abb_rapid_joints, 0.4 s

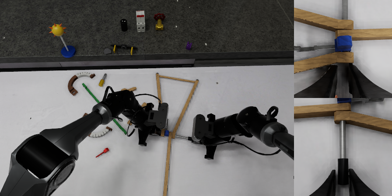R joints 2 104 -48 45 42 -109, 295 -206 13, 11 48 -87, 97 -25 -1, 12. L joints -35 134 -97 -40 54 90, 330 -71 13, -13 -51 -85, -97 23 1, 14. Camera 91 -23 710, 48 -2 -88, -5 -100 0
T_ROB_R: MoveAbsJ [1.7,103.9,-47.5,45.3,42.5,-109.0], vmax, fine, tool0;
T_ROB_R: g_MoveTo 12.1;
T_ROB_L: MoveAbsJ [-35.0,133.6,-96.6,-40.1,54.0,90.4], vmax, fine, tool0;
T_ROB_L: g_MoveTo 14.2;

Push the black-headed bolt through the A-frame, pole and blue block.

T_ROB_R: MoveAbsJ [5.7,104.8,-49.5,46.1,41.3,-106.2], vmax, fine, tool0;
T_ROB_R: g_MoveTo 0.0;
T_ROB_L: g_MoveTo 13.8;
